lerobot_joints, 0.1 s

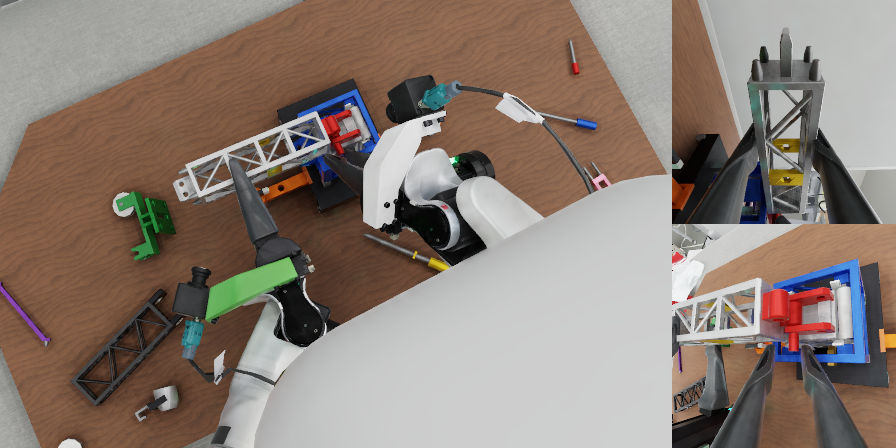R joints -15 -2 19 -8 32 -28 44, 312 -46 119, 71 33 -62, -4 -86 -51, 19. L joints -29 8 -56 24 -110 -17 -47, 334 53 123, 100 -4 0, 0 -4 100, 32. Camera 151 45 817, 15 -8 -99, -45 -89 0
{"right_j1.pos": -14.6, "right_j2.pos": -2.1, "right_j3.pos": 19.4, "right_j4.pos": -8.4, "right_j5.pos": 32.4, "right_j6.pos": -27.8, "right_j7.pos": 43.8, "right_grip.pos": 45, "left_j1.pos": -28.7, "left_j2.pos": 8.3, "left_j3.pos": -56.2, "left_j4.pos": 23.6, "left_j5.pos": -109.7, "left_j6.pos": -16.9, "left_j7.pos": -47.1, "left_grip.pos": 77}

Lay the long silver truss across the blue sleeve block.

{"right_j1.pos": -12.3, "right_j2.pos": -3.7, "right_j3.pos": 19.8, "right_j4.pos": -13.7, "right_j5.pos": 31.4, "right_j6.pos": -29.8, "right_j7.pos": 46.8, "right_grip.pos": 51, "left_j1.pos": -28.5, "left_j2.pos": 8.2, "left_j3.pos": -55.8, "left_j4.pos": 23.9, "left_j5.pos": -110.6, "left_j6.pos": -17.6, "left_j7.pos": -46.5, "left_grip.pos": 100}
